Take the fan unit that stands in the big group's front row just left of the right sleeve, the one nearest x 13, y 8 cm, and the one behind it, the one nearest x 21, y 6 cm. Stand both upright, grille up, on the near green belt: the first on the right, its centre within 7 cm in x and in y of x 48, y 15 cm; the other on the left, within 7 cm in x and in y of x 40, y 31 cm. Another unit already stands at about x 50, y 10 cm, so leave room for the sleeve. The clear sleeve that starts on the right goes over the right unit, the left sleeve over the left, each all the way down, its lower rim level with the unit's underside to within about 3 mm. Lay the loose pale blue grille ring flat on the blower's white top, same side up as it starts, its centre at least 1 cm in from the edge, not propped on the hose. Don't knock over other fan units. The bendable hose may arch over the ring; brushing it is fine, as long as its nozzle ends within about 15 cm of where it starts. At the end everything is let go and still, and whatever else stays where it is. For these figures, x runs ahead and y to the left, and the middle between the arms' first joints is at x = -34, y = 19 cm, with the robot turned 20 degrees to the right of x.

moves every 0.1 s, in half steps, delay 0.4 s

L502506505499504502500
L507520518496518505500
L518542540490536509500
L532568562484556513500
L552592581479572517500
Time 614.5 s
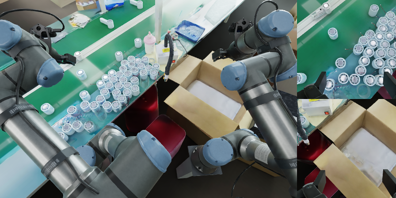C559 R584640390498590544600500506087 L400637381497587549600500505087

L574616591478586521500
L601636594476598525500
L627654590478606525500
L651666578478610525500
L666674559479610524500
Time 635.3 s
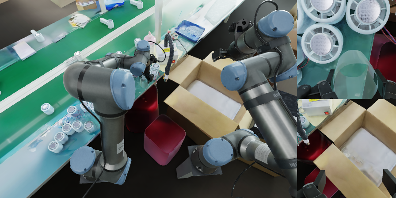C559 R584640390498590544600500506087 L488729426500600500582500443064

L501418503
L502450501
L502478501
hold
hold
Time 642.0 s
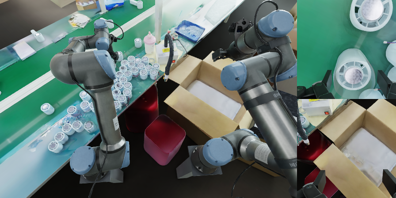C559 R584640390498590544600500506087 L424724469500600499596500472073

L499494502
L499494502
L500496500
hold
hold
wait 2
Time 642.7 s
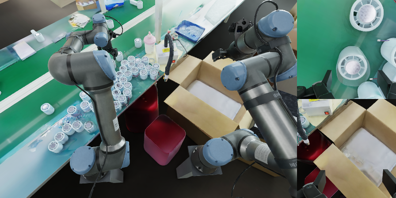C559 R584640390498590544600500506087 L424718469500600500596500472073

L496498494
L490488478
L479474452500496500500
L470464424500492500500
L464456397500490500500
L461454374500490500500
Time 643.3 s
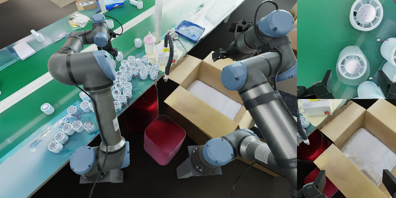C559 R584640390498590544600500506087 L423717468500600500596500472073

L464456352502490501500
L467466333500488500500
L475476320500488500500
L485488313500486500500
L495502310502486501500
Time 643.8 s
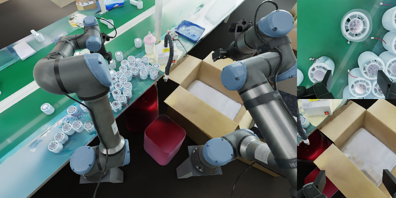C559 R584640390498590544600500506087 L416708443500600500598500478073

L505516313500486500500
L511528322500488500500
L519538334500488500500
L522546353500490500500
L524548373500490500500
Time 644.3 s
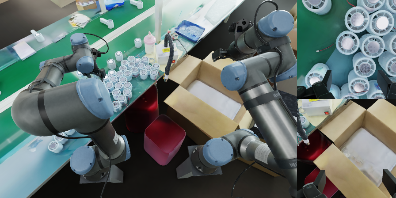C559 R584640390498590544600500506087 L413706400500600500599500489073

L522544398500492500500
L517536425500494500500
L511524455
L503512482
L502502496
